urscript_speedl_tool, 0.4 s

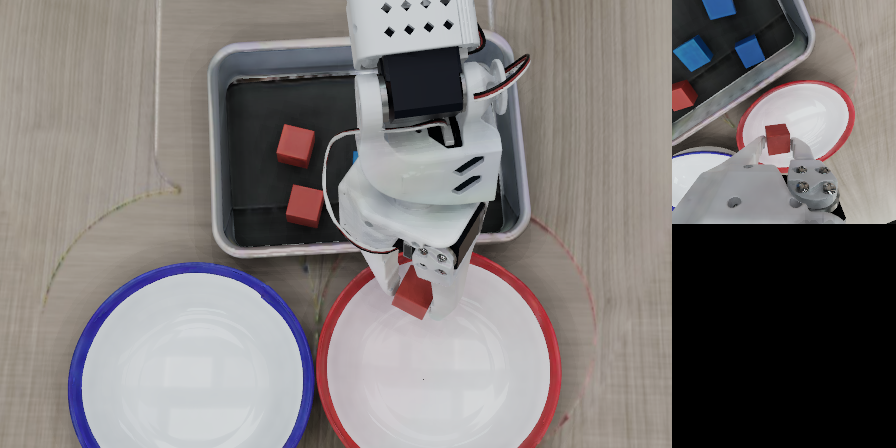R 48 555 100, 4 93 -37, 87 -21 -44, 20. Camera 628, 0 97 24, 100 0 0

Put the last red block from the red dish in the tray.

speedl(in_tool([0.127, -0.055, -0.036, -0.01, 0.11, -0.13]), a=5)
rq_move(255)
